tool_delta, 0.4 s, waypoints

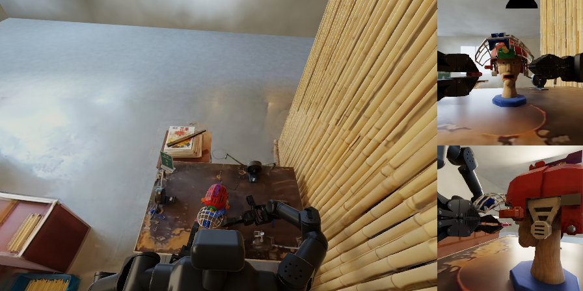R 46 1144 428, -97 -1 -24, -1 100 0, 0. L -97 1161 426, 26 -1 97, 0 100 1, 8. Camera 1261, 2 75 66, 100 -2 0

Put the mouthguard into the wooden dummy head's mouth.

R500500500500500500500 L557509527500501501492
